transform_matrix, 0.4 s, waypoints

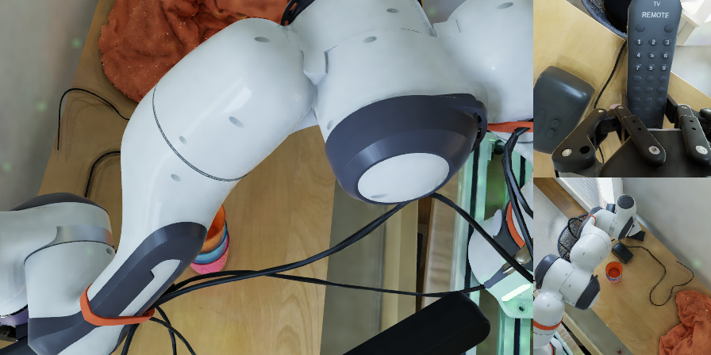R 644 237 20, 1 0 -100, 81 59 1, 49. Camera 298 394 967, 9 -43 -90, -98 -21 0
matrix: -0.593 0.805 0.006 0.644 0.805 0.593 0.001 0.237 -0.003 0.005 -1.000 0.020; gripper: 0.049

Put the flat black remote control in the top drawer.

matrix: -0.588 0.809 0.000 0.625 0.809 0.588 -0.004 0.212 -0.003 -0.002 -1.000 0.152; gripper: 0.027
